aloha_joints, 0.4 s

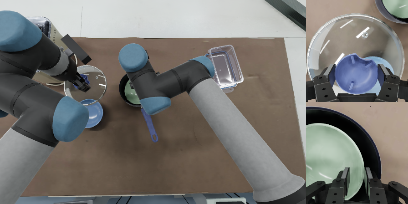R joints -154 -44 61 -106 -97 7, 651 20 100, 3 -12 -99, 33 -94 12, 22. L joints -205 -69 83 -104 -90 21, 630 263 219, -1 0 -100, -72 -69 0, 57. Camera 455 7 757, 18 -2 -98, 0 -100 2
[-3.581, -1.199, 1.454, -1.820, -1.569, 0.363, 0.67, -2.691, -0.769, 1.072, -1.851, -1.693, 0.116, 0.26]

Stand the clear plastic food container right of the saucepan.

[-3.581, -1.199, 1.454, -1.820, -1.569, 0.363, 0.19, -2.732, -0.841, 1.021, -1.739, -1.680, 0.076, 0.35]
